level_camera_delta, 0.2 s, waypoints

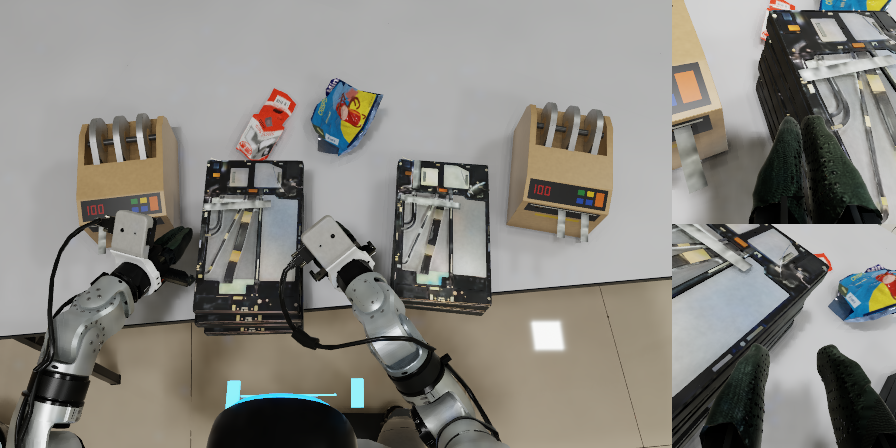R -16 812 341, -43 45 78, 78 -26 57, 28. L -218 814 336, 37 50 78, 93 -20 -31, 0. Camera 944, 1 92 40, 100 -1 0

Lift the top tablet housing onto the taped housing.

R500519509500500500501 L500523506499500501500
